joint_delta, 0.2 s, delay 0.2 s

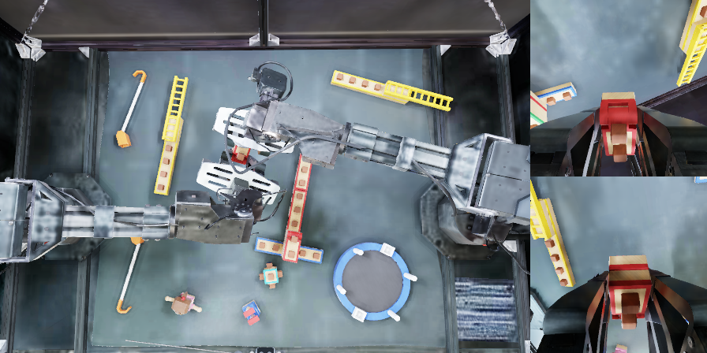R joints -18 21 -15 0 65 88, 154 42 150, 9 28 -96, -25 -92 -29, 30. L joints -1 18 0 34 81 102, 120 52 146, 57 10 -82, 27 91 30, 31. Camera 0 -7 853, 11 1 -99, 0 -100 -1

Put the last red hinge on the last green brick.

R500500498500502500470 L486495473494531506520
